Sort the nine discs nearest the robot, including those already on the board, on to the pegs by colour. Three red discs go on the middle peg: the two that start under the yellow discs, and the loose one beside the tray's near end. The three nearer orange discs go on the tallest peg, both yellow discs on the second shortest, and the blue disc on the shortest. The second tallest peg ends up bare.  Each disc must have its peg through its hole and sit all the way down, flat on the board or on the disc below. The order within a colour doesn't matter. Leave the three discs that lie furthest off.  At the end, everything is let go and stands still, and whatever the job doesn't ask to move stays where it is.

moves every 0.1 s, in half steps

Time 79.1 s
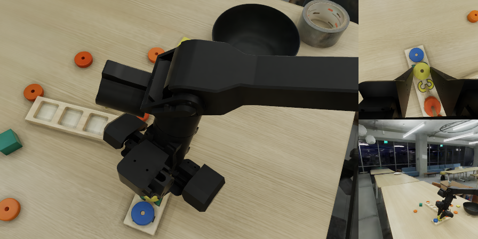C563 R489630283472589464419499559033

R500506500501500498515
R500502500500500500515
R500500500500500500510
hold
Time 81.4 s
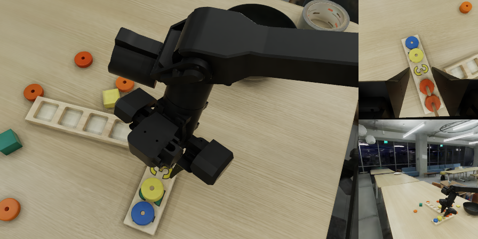C563 R492627293473590466421499561047

R507500518
R507502518
R506500516501502498500
R505500515
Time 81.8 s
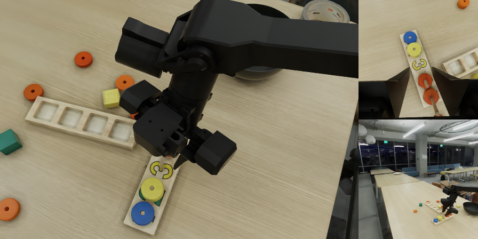C563 R494627296472590466422499562047

R504498512
R504502512
R504500510
R504500510
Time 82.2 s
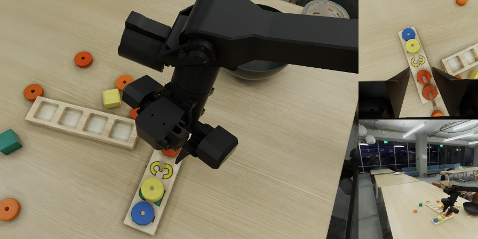C563 R494627298472590466422500563047

R503500508502502501500
R503500508
R503500508
R503500508
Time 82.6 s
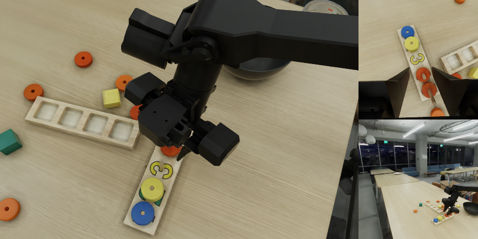C563 R495628300472590467423499563047

R505500509
R503500508
R503500508
R503500508501502498500
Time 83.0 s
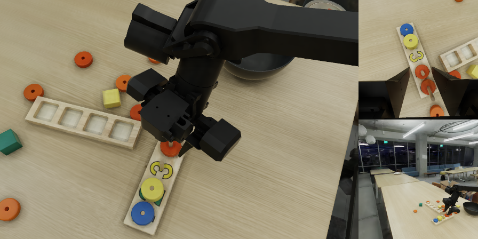C563 R496628301472590467423499563047

R503500508
R502500505
R500502504
hold
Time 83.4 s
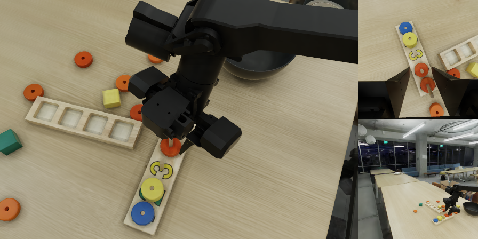C563 R496628303472590468423499564047

hold
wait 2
R500504500500506500500
R499508502500512500500
R499512502500512500500
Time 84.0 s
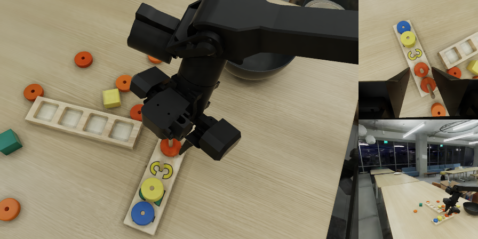C563 R496629303471590469426499568047

R499508502499510502500
R500504500499506502500
R500506500500504500500
R500506500
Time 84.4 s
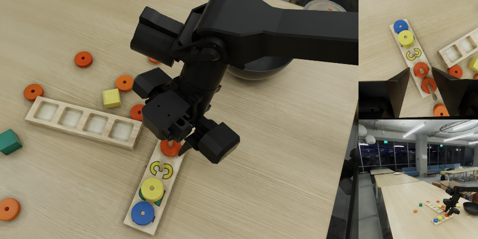C563 R496630303469590470429499570047

R500508500500504500500
R500508500
R500508500500504500500
R500508500500504500500
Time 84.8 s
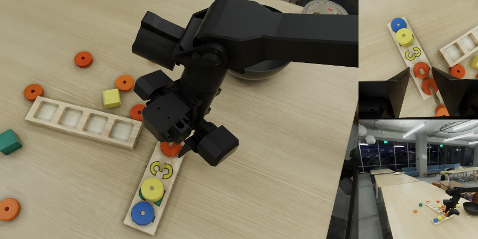C563 R496632303468590471431499572047

R498508499
R500508500500504500500
R500508500
R500506500498502499494
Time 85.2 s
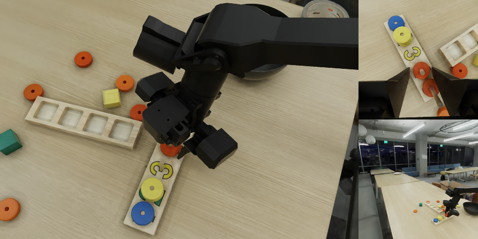C563 R496634303468590472433499574046

R500500500500500500494
R501500498500500500489
R501500498500500500489
R500500500500500500489
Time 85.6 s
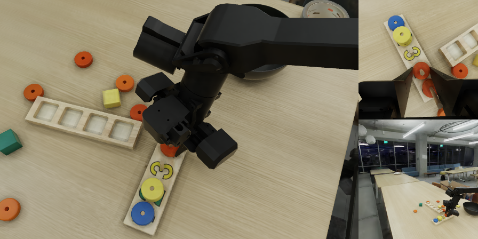C563 R496634303468590472433499574034

R500500500500500500489
R500500500500500500489
R500500500500500500489
R500500500500500500494
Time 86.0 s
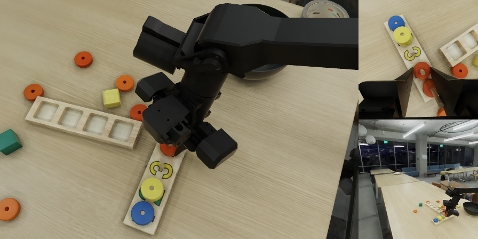C563 R496634303468590472433499574032

R500500500500500500494
R500500500500500500494
R500500500500500500505
hold
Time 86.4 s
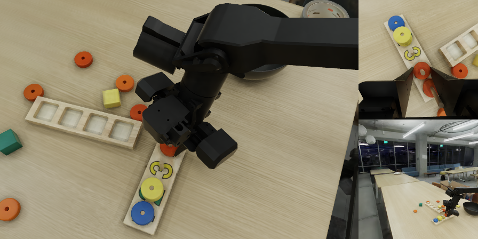C563 R496634303468590472433499574033

hold
R500484500
R502470501
R500464500
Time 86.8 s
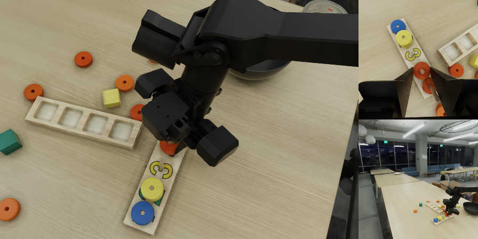C563 R496630303468590472433499574033

R501464498
R501464498
R500462500
R499470493500496500500
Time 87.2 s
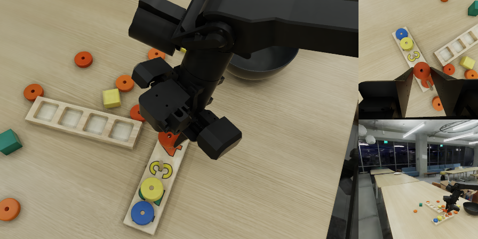C563 R496623303468590472432499574033

R495482485500492500500
R493496480500490500500
R493500480500492500500
R494502482500494500500
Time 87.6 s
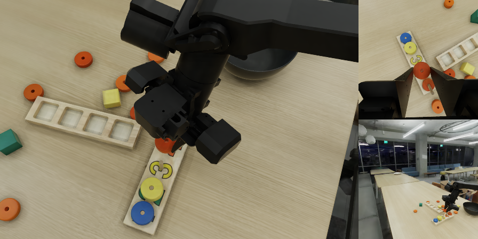C563 R495621300469590470429499570033

R496502488
R498502490500496500500
R496506490501494498500
R494504489
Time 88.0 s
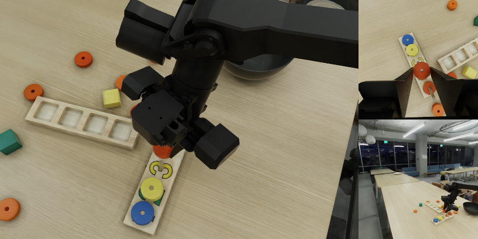C563 R494622297470590469426499568033

R496504488500496500500
R498502490500496500500
R497504492
R497502492500496500500
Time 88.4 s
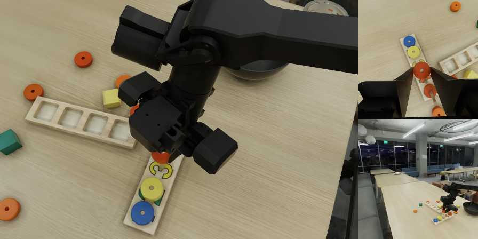C563 R493622296471591469425499566033

R497504492
R499502493500496500500
R498504495
R498506495
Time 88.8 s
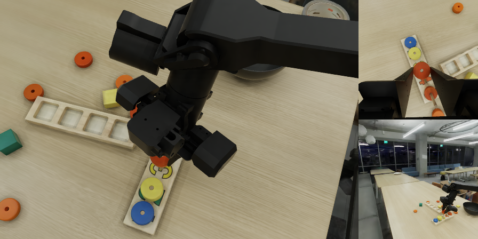C563 R493623295472591468424499565033

R498508495
R498508495
R498508495
R498510495
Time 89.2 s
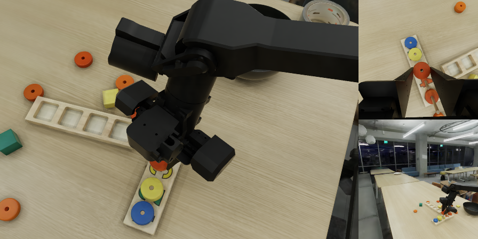C563 R492624293472590468423499564033

R499504497
hold
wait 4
R500504500
R500506500
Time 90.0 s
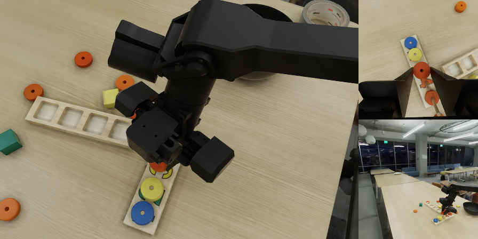C563 R492625293472590468423499564033

R502508501
R502508501
R500510500
R500510500
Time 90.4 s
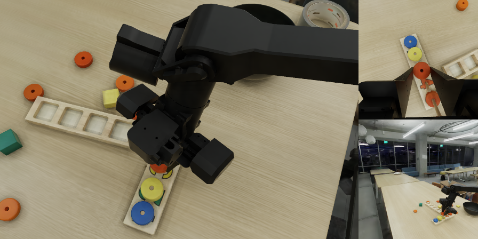C563 R492627293472590468423499564033

R500508500
R500508500
R500508500
R500510500
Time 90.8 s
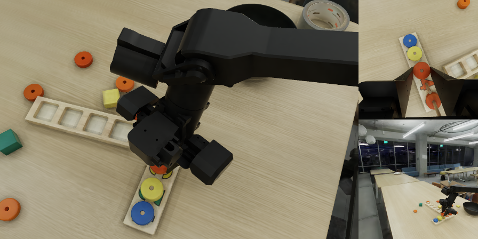C563 R492628293472590468423499564033

R500510500
R500510500
R503510499
R503508499
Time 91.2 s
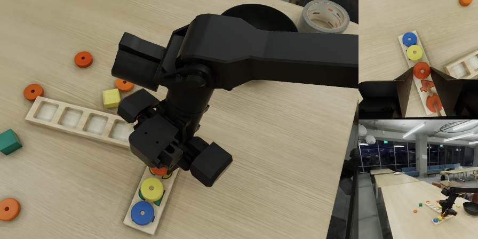C563 R492630293472590468423499564033

R500508500
R500508500
R500508500
R500508500
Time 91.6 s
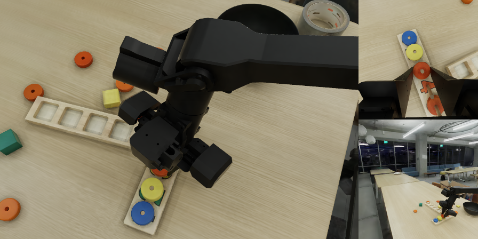C563 R492632293472590468423499564033

R500508500
R500508500
R500510500
R500508500
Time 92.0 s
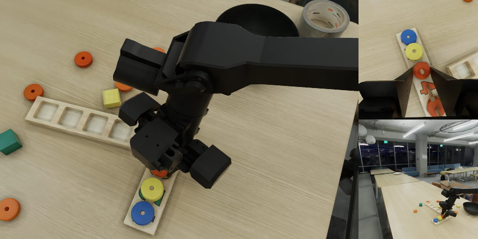C563 R492633293472590468423499564033

R503504499498500499515
R502502501498500499515
R500500500500500500510
hold
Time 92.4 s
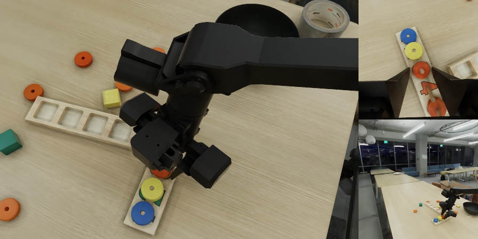C563 R492634293472590468424499564048

hold
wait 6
R500488500
R500474500
R501470503
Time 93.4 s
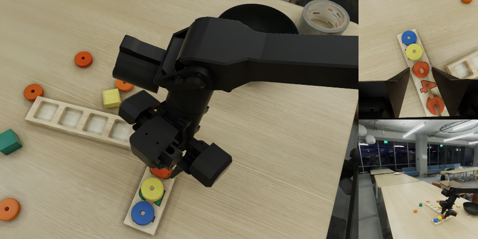C563 R493631293472590468424499564048

R503474508
R506482516
R508486523500502500500
R509494525500504500500
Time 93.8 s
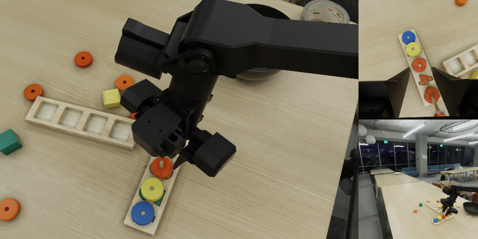C563 R494627297472590468424500565048

R509498525500506500500
R508502527500506500500
R508502523500506500500
R509500521
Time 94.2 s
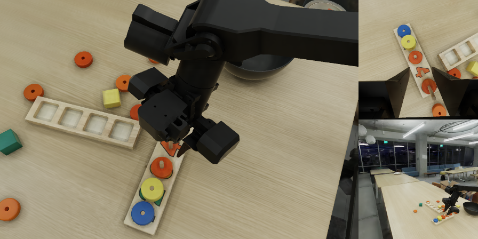C563 R495627302471590469427500568048

R507500520500504500500
R505500519499504502500
R505500519
R506500516500504500500
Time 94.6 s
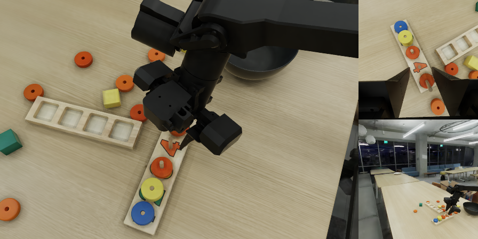C563 R497628305469590469429499570048

R505498515
R505500513
R504500512502502501500
R504502510
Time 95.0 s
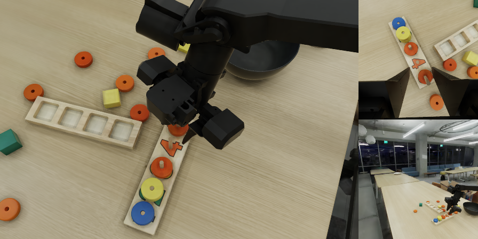C563 R498628308469590470430500571048

R502500510500504500500
R502498510
R503500508
R503500508
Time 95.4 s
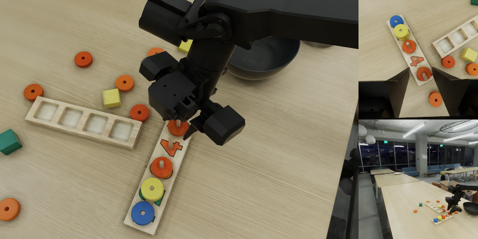C563 R498628310469590471431499572048

R503500508
R503500508500502500500
R502500510
R503500508
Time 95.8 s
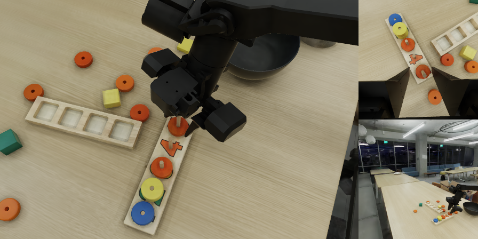C563 R499628311468590471432499573048

R502500510500502500500
R502502510
R501500507
hold
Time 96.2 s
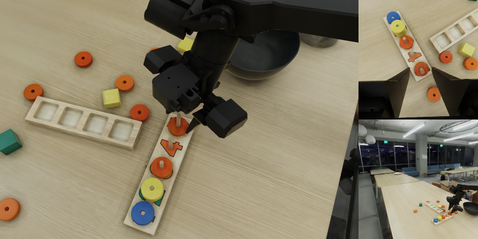C563 R500628313468590472432499574048

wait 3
R498504499
R498508499
R498510499
R498508499
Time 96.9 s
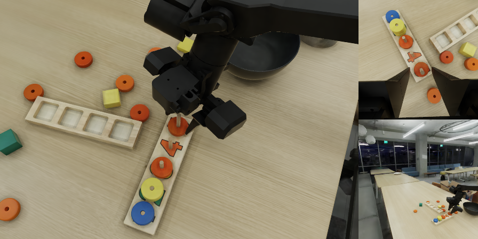C563 R499629313468590471432499574048

R498510499
R498510499
R498508499
R498508499
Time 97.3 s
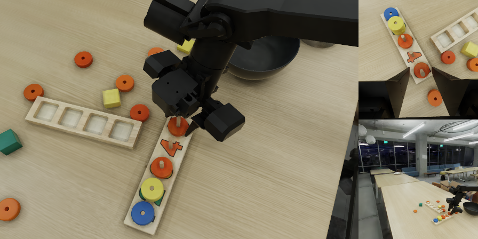C563 R499631313468590471432499573048

R498506499
R500508500
R500508500
R500510500
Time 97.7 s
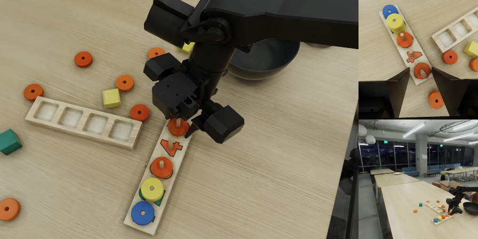C563 R499632313468590471432499573048

R498510499
R498504499499502502494
R499502502499502502494
R499498502500502500489
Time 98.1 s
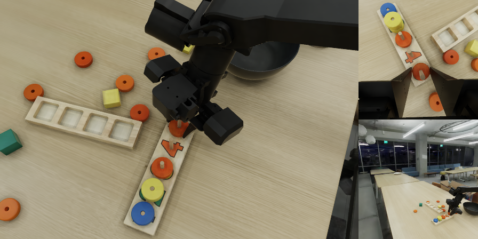C563 R499634312468590471433499574038

R499498502500500500489
R500498500502500501489
R500500500500500500489
R500500500500500500489
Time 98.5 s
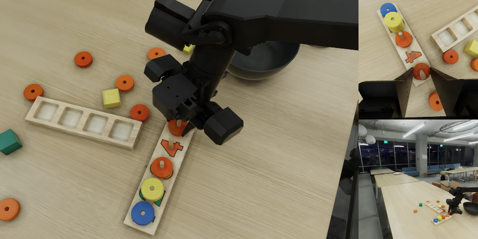C563 R499634313468590472433499574033

R499500502500500500489
R500500500500500500494
R500498500500500500494
R500500500500500500494
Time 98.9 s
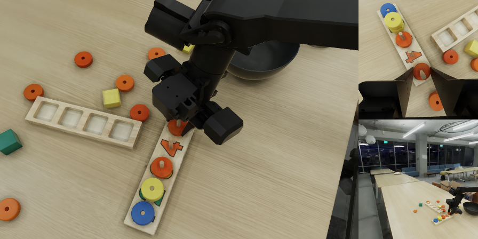C563 R499633313468590472433499574032

R500500500500500500505
hold
hold
R500482500
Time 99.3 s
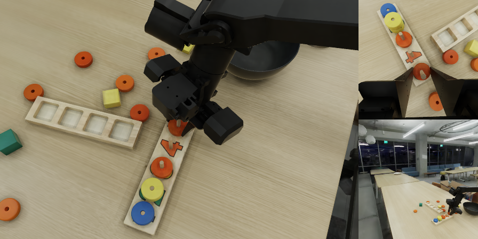C563 R499633313468590472433499574033

R502464501
R500452500
R501454498
R501454498
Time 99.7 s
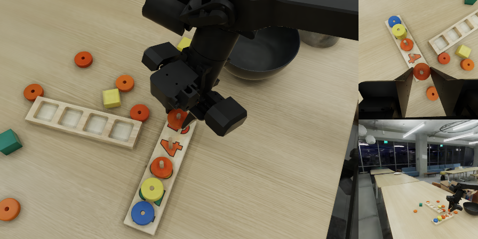C563 R499624313468590472433499574033

R500454500
R499468493
R495480487
R491496479500496500500
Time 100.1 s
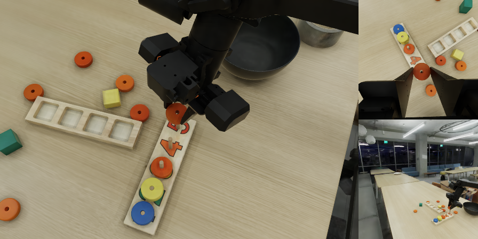C563 R498619311468590471432499574033

R490500476
R492506473500494500500
R490508472500494500500
R489508474500492500500
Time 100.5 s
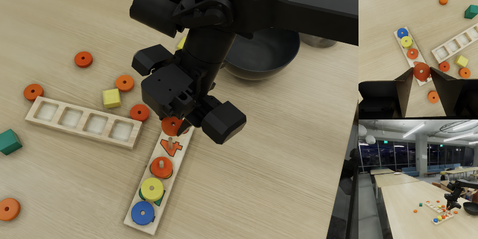C563 R496619306469590470429499571033

R489506474500494500500
R491506475500494500500
R492506477
R493506480500496500500
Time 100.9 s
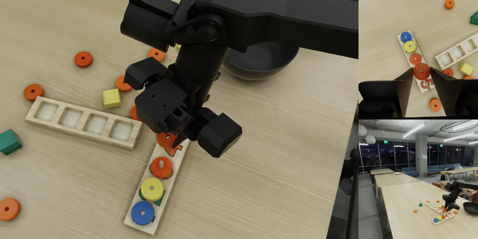C563 R495620301470590469427499568033

R494506482500496500500
R494506484500496500500
R495504487500496500500
R495504487
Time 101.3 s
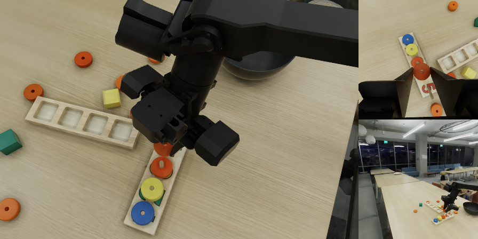C563 R494621298471590468425499566033

R495504487500496500500
R496506490
R497504492
R497504492
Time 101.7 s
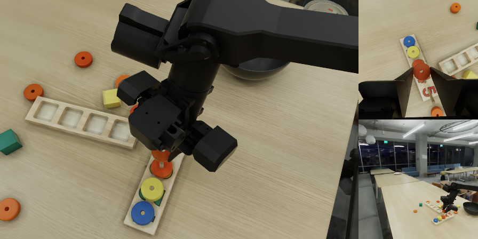C563 R493622296471590468424499565033

R498506490501498498500
R498504490
R496502494500498500500
R498504495
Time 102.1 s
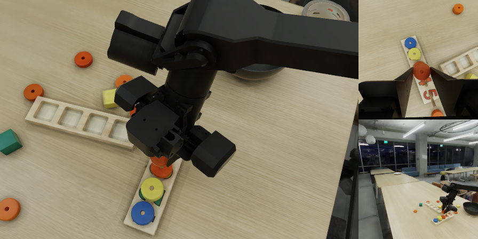C563 R493622294472590468423499564033

R498508495
R498508495
R498508495
R497508497
